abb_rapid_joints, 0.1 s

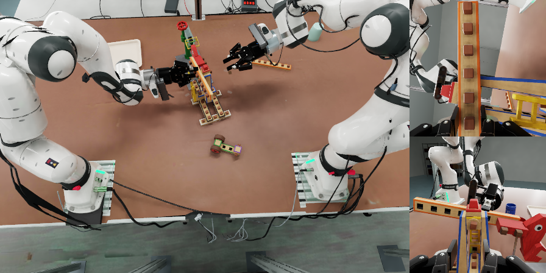R joints 2 20 19 -124 77 109 -141, 425 -118 223, -30 92 -26, 95 31 -1, 40. L joints -29 26 -3 -133 -126 100 -116, 408 22 204, 7 -100 5, -17 -6 -98, 32. Camera -257 11 1030, 39 -1 -92, -5 -100 -1
T_ROB_R: MoveAbsJ [1.5,20.2,18.7,-124.2,77.2,108.6,-141.3], vmax, fine, tool0;
T_ROB_R: g_MoveTo 39.6;
T_ROB_L: MoveAbsJ [-28.8,26.0,-2.5,-133.3,-125.6,100.2,-115.7], vmax, fine, tool0;
T_ROB_L: g_MoveTo 31.6;

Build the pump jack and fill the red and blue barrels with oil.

T_ROB_R: g_MoveTo 38.9;
T_ROB_L: MoveAbsJ [-28.9,26.4,-2.6,-132.7,-125.6,100.5,-115.3], vmax, fine, tool0;
T_ROB_L: g_MoveTo 0.3;
